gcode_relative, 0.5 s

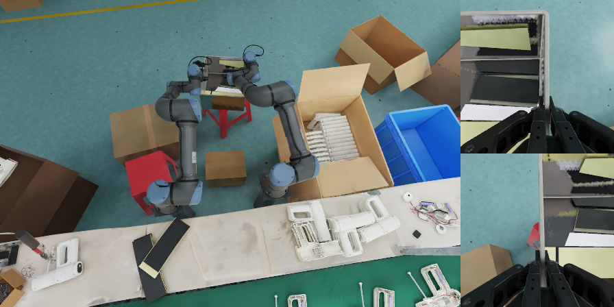R -915 -44 669, -48 11 -87, 22 97 0, 7. L -934 325 664, -39 10 -92, 25 97 0, 7. Camera 324 -2 2049, -40 6 -92, 14 99 0

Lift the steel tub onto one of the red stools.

T1 G91 G1 X-23.7 Y3.5 Z-7.6 A0.0 B0.0 C0.0 S0.0
T2 G91 G1 X-22.5 Y3.7 Z-8.0 A0.0 B0.0 C0.0 S0.0
